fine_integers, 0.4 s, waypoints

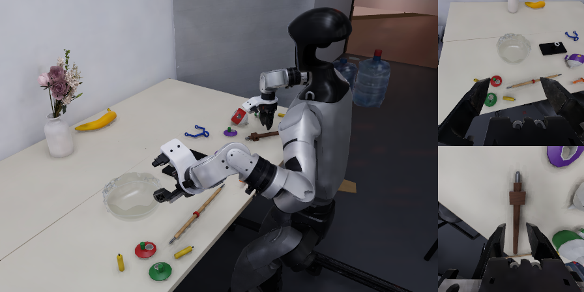R 247 -236 52, -2 3 -100, 79 -61 -3, 35. L 194 365 192, 75 -18 -64, -18 -98 6, 86. Camera -264 889 718, 46 -72 -52, -84 -54 0
24674,-23629,5223,-27914,-13725,30,3473,19380,36520,19198,27240,-2064,12614,8560

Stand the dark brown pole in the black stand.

25169,-23449,1597,-28032,-13788,-219,3457,19390,36509,19200,27248,-2063,12606,8560
